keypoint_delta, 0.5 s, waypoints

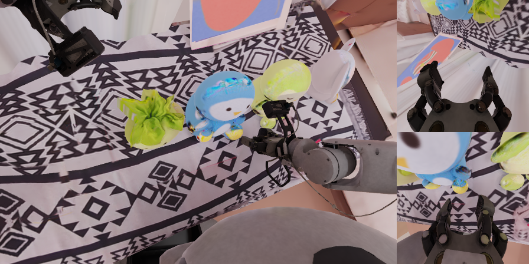R 362 772 187, -37 84 40, 93 28 25, 59. L -55 482 304, 60 77 21, -70 64 -33, 95. Camera 856, 25 94 24, 97 -26 0

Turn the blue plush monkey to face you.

R585402573617560499635491447 L500500500497503498503497501
